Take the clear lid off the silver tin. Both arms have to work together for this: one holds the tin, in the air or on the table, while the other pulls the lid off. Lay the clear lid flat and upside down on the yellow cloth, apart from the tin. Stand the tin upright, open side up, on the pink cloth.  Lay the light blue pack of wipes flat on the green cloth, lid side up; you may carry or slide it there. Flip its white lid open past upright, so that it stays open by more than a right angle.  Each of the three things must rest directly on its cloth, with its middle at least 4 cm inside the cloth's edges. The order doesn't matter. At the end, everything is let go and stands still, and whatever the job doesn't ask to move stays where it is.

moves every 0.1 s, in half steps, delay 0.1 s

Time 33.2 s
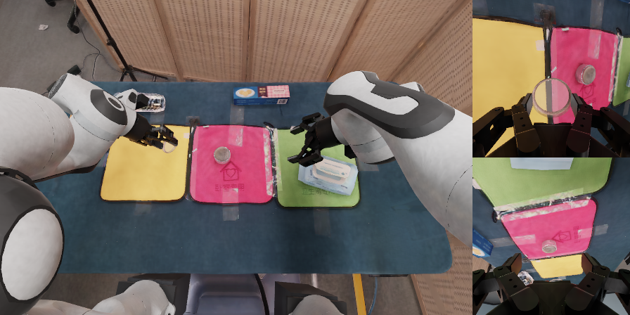C570 R549674323447585504482494402085e566551226 L451692333543590498590457496054e442556249

R625526472492510443500 L470528499501492552490
R625526472494510446500 L470528499503492553490
R624526474494510446500 L468530500503492553490
R620526474495510448500 L469542503503492546490
R615528477497510449500 L472554506503490540490
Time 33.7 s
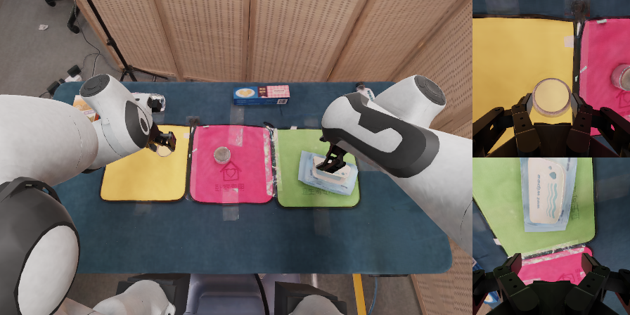C570 R570678319477597501476495403085e566550222 L446698332515599499599485495054e446556249

R591536482497508460500 L478572506502490527490
R571544485499506470500 L484584509502492518490
R542558493500504483500 L486578509502492512490
R522570498502502490500 L490566513502492505490
R512562503 L500548517504490501490
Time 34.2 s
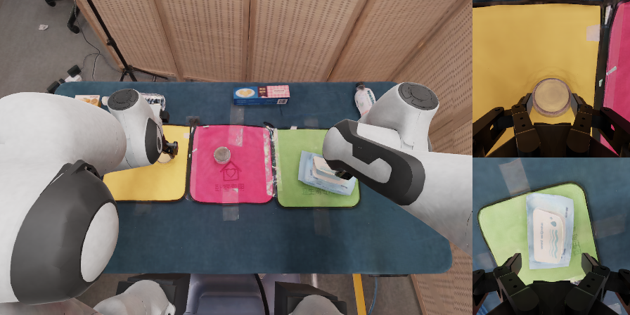C570 R584683315499600499472499404085e567550222 L443710330500600498600500495054e451560256

R507546505 L502534522504492500490
R506530507 L501518524504494500490
R507518509 L500510522503494499490
R507512509 L499510519503494499520
R508512507 L500510517503494499520
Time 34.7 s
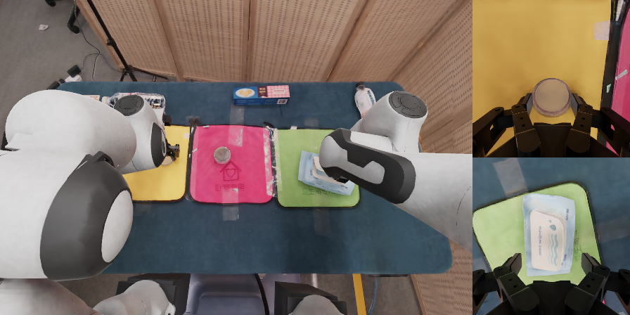C570 R584688315500600499471499404085e568551226 L443715331499600499600501497054e453563260

R506512507 L500510517503494499520
R505512504 L500506517503494499512
R503508503 L500466517
R501504503 L499424513
L502390505
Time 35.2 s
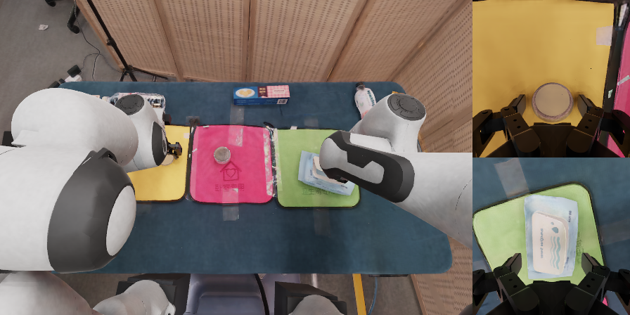C570 R585690315500600500471500404085e569551228 L443714333499600500600501498074e452563259

R499496504 L502364494
R499496504 L506366485
R499496504 L507380477
R497496501 L505418472
L504452467
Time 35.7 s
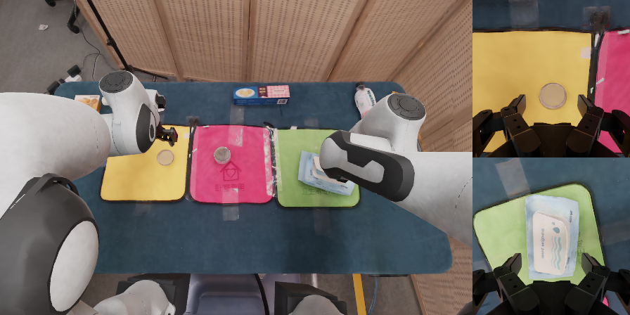C570 R585690316500600500471500404085e569552228 L443695337500600502600500498074e448556250

L503478465
L501492466
L500494468
L500490472
L500488478
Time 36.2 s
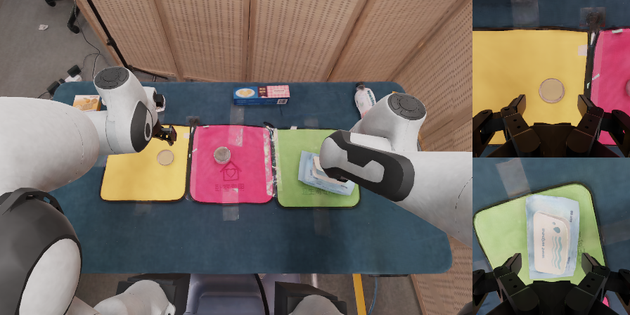C570 R585690316500600500471500404085e569552228 L443694335500600501600500498074e446555246

L501488486
L501490492
L500494496
hold
hold
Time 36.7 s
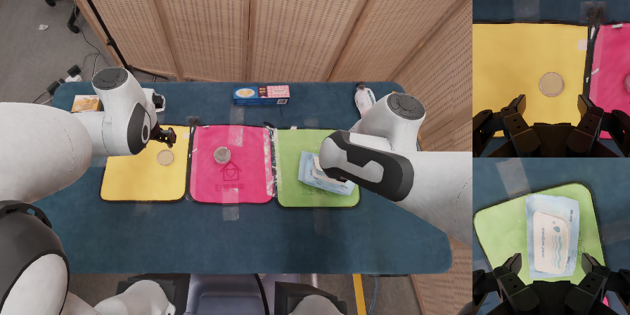C570 R585690316500600500472500404085e569552228 L443692333500600500600500500074e445554244

L501504503
L500504504
L500504504
L499504504
L499504504
L499504504
L499504504
L499504504
L499504504
L500502504
L500500504
L500500506
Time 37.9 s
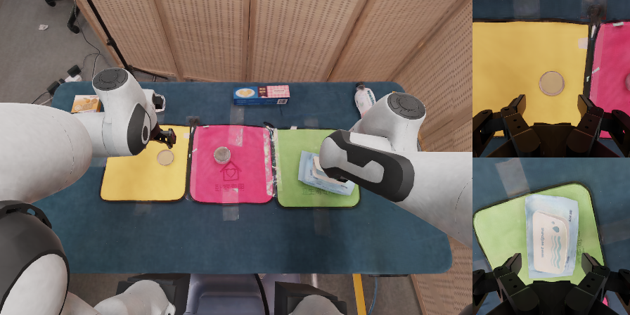C570 R585689316500600500472500404085e569551228 L443692332500600500600500499074e445554244

L500500504
L500500504
hold
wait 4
R500526500500506500500
R500550500500512500500
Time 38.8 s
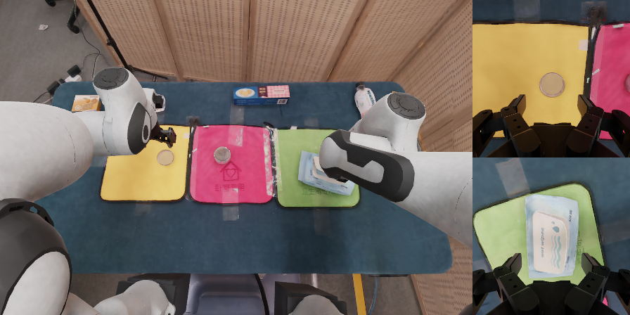C570 R585690316500600500471500404085e569552228 L443692333499600500600501499074e446554244

R499570502500510500500
R500582504500506500500
R502586507
R505586509
R510560519
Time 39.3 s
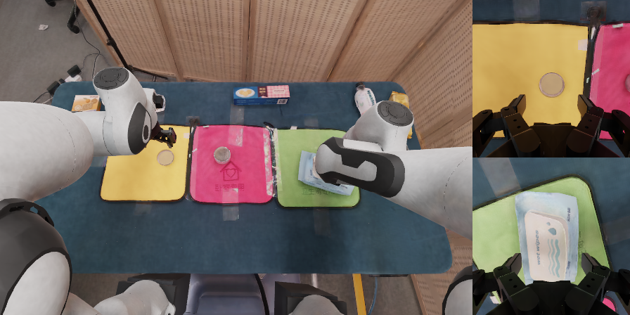C570 R584700315500600498466498406085e572554235 L443692333499600500600501499074e446554244

R515536527
R517502539
R518478546
R519462549
R520454547
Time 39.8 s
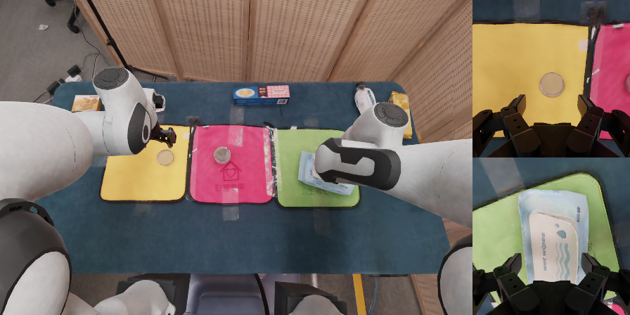C570 R585701318500600499466499406085e574556239 L443692333499600500600501499074e446554244

R525452555
R527454567
R534468582
R538484593
R541510598
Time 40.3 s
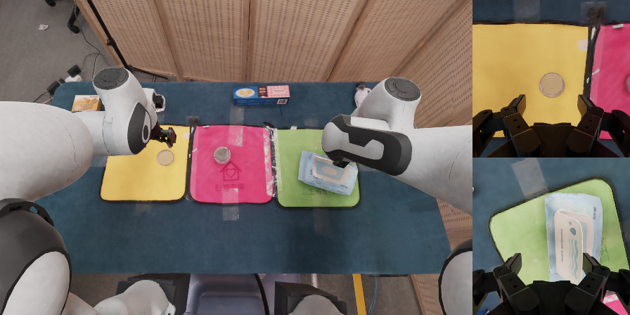C570 R589691330501600500465500406085e574557240 L443692333499600500600501499074e446554244

R543534603
R541538598
R538534593
R530488566
R520444542
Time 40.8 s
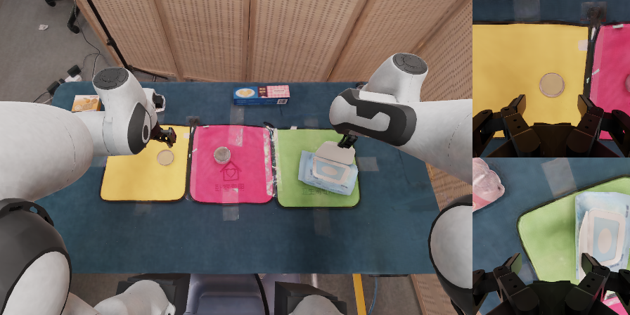C570 R594691343500600500464500407085e577561247 L443692333499600500600501500074e446554244

R514414525
R508400512
R503426503
R498458499
R494490498
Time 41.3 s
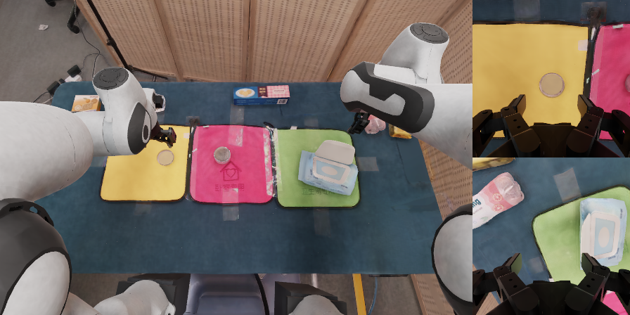C570 R597677348501600500464500407085e576560245 L443692333500600500600500500074e446554244

R494508498
R496514500
R497512501
R502510501
R503506503
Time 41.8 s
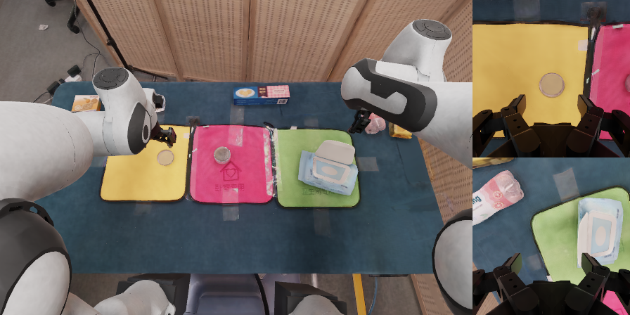C570 R596676347500600499467499406085e576559244 L443692333500600500600500500074e446554244

R503502503
R502498505
R500498504
R500498504
R500498504
R500498504
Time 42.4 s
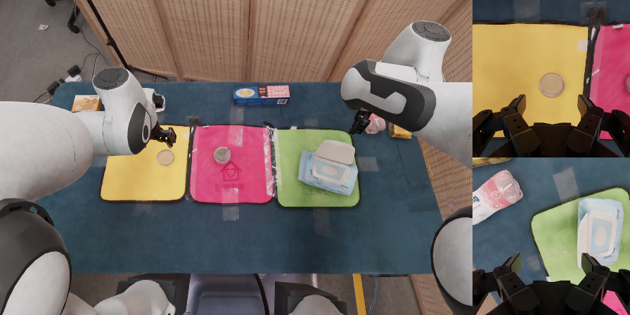C570 R596677347500600499467499406085e576559244 L443692333500600500600500500074e446554244

hold
hold
hold
hold
hold
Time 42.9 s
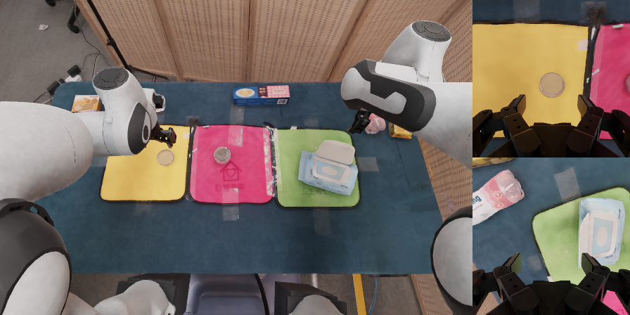C570 R596677348500600499467499406085e576559244 L443692333500600500600500499074e446554244

hold
hold
hold
hold
hold
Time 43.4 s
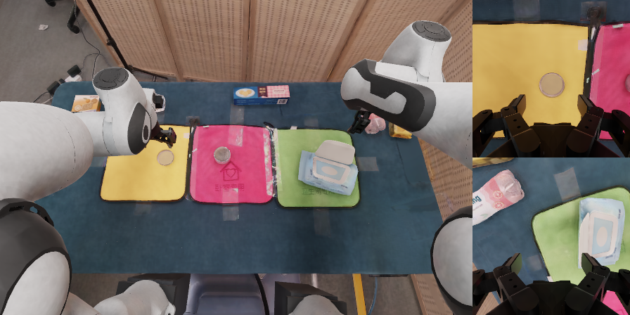C570 R596677348500600499467499406085e576559244 L443692333500600500600500499074e446554244

hold
hold
hold
hold
hold
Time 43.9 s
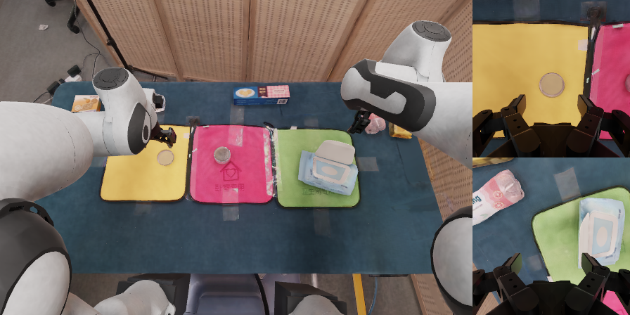C570 R596677348500600499467499406085e576559244 L443692333500600500600500499074e446554244

done
